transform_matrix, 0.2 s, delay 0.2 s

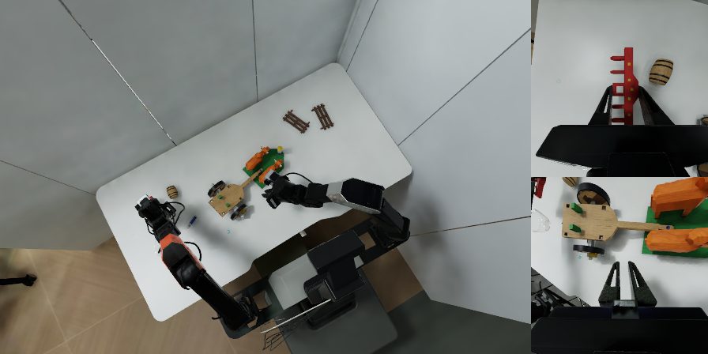R 337 34 99, 46 49 -74, 40 -86 -32, 12. L 473 424 67, 56 13 -82, 27 -96 3, 39. Camera 119 148 1462, 20 -10 -98, -46 -89 0
right matrix: 0.796 0.397 0.456 0.337 0.148 -0.859 0.490 0.034 0.586 -0.322 -0.743 0.099; gripper: 0.012
left matrix: 0.784 0.271 0.558 0.473 0.237 -0.962 0.135 0.424 0.573 0.026 -0.819 0.067; gripper: 0.039

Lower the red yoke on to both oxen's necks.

right matrix: 0.712 0.524 0.468 0.324 0.269 -0.819 0.507 0.030 0.648 -0.235 -0.724 0.102; gripper: 0.013
left matrix: 0.829 0.137 0.542 0.450 0.149 -0.989 0.022 0.379 0.539 0.062 -0.840 0.101; gripper: 0.000
